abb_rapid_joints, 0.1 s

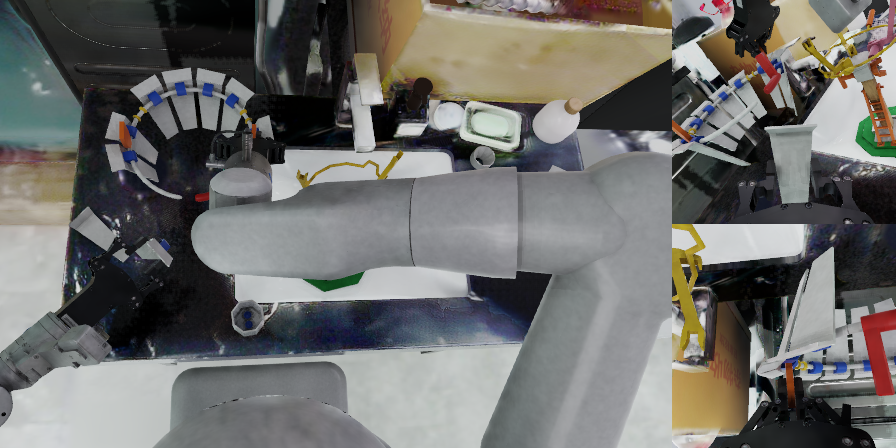R joints 124 12 -116 -106 -13 13 68, 474 16 226, 70 -4 -72, 6 100 0, 6. L joints -87 96 141 -128 -16 -28 21, 325 167 145, 73 -68 -11, -63 -60 -50, 32. Camera 138 10 881, 30 -15 -94, -5 -99 15
T_ROB_R: MoveAbsJ [124.3,11.8,-116.2,-106.5,-12.6,13.3,68.3], vmax, fine, tool0;
T_ROB_R: g_MoveTo 6.0;
T_ROB_L: MoveAbsJ [-86.8,95.8,140.5,-127.7,-16.1,-28.4,20.5], vmax, fine, tool0;
T_ROB_L: g_MoveTo 32.5;

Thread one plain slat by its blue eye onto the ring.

T_ROB_R: MoveAbsJ [125.4,11.5,-116.6,-106.5,-12.5,13.5,67.9], vmax, fine, tool0;
T_ROB_R: g_MoveTo 0.0;
T_ROB_L: MoveAbsJ [-81.7,82.4,147.1,-131.6,-14.1,-25.9,49.2], vmax, fine, tool0;
T_ROB_L: g_MoveTo 0.0;
